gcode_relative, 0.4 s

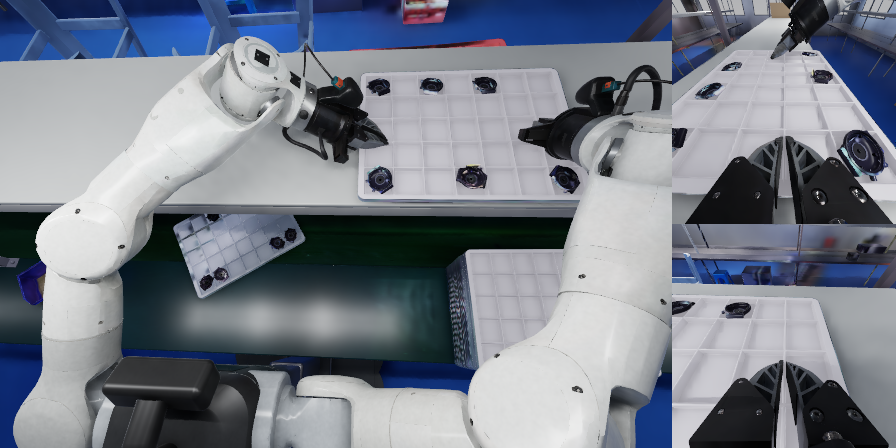R 501 -572 498, 75 1 -67, 1 -100 0, 3. L 472 -275 503, 1 -81 -58, -100 -1 -1, 3. Camera 121 -234 973, 36 7 -93, 4 -100 -6

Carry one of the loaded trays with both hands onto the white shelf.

T1 G91 G1 X0.1 Y-0.7 Z-2.0 A-0.1 B0.1 C0.0 S0.0
T2 G91 G1 X0.3 Y-0.5 Z-2.6 A0.0 B0.0 C0.0 S0.0
